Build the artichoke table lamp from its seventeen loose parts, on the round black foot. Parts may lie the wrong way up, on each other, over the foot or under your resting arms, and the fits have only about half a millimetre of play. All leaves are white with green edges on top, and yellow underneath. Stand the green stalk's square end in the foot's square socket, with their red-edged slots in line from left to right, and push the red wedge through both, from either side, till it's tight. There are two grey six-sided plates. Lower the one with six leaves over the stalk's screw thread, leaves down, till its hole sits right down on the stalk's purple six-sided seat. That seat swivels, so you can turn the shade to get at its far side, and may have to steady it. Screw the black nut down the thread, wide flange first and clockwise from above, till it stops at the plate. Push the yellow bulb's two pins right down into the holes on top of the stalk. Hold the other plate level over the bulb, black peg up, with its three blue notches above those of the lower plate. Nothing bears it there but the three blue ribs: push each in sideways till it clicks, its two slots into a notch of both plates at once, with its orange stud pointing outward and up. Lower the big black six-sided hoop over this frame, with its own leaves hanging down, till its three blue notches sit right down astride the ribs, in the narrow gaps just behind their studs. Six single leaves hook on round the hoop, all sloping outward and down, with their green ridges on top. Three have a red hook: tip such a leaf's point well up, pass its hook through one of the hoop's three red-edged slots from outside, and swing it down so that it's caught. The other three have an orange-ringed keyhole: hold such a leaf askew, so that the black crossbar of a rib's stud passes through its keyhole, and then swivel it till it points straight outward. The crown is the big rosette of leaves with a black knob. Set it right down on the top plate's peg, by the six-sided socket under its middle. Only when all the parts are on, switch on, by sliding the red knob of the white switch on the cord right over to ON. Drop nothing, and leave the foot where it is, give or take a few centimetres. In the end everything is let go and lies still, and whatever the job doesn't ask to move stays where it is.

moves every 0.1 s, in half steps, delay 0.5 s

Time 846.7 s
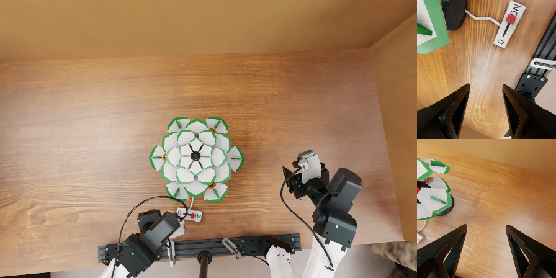C583 R570717258478577560594501534065 L458744214495597524520525405056

L492498506503494503500
L492498506503494503500
L492500506503494503500
L494500504503496503500
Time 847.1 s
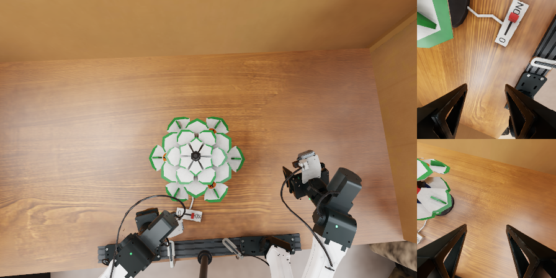C583 R570717258478577560594501534065 L457744214494597524522525406064

L494500504503496503500
L494500504502496505500
L494500504502496505500
L494500504503496503500
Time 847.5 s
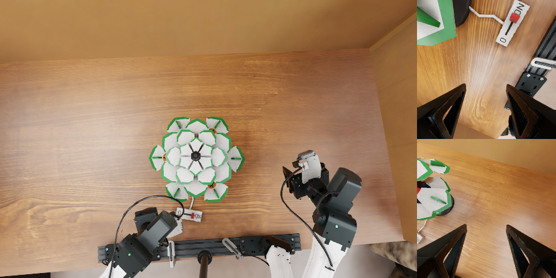C583 R570717258478577560594501534065 L457743214495597524523525406068

L495502507503496503500
L496502505503496503500
L494502504503496503500
L494502504502496505500
L496502505502496505500
L495502507503496503500
L495502507502496505500
L494502504502498505500
L496502505
L496502505502498505500
L495502507502498505500
